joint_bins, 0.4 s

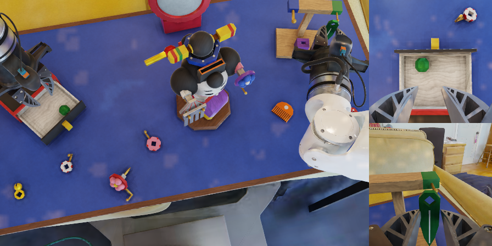R joints -46 -26 -6 -107 68 -31 -71, 493 -348 308, 89 -37 -28, -38 -92 1, 21. L joints -12 -51 47 -65 -23 -38 -61, 449 274 287, -18 -17 -97, -65 76 -2, 28. Camera 78 31 1036, 34 -5 -94, -15 -99 0

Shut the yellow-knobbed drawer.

122 128 134 128 126 130 129 0 88 155 144 22 186 231 152 86
